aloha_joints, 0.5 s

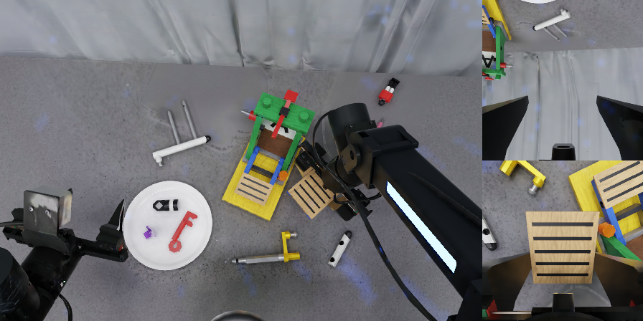R joints 9 121 84 -49 -9 61, 392 -155 89, 2 17 -99, 77 62 12, 70. L joints 1 60 31 -1 12 6, 342 218 249, 83 -20 -51, 22 97 -2, 82. Camera 235 0 768, 31 -1 -95, -2 -100 0
[0.010, 1.055, 0.550, -0.010, 0.216, 0.100, 0.99, 0.166, 2.108, 1.471, -0.848, -0.162, 1.061, 0.84]

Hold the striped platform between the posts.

[-0.125, 1.675, 0.487, 0.862, 0.583, 0.271, 0.99, 0.317, 2.036, 1.404, -0.749, -0.392, 1.419, 0.35]
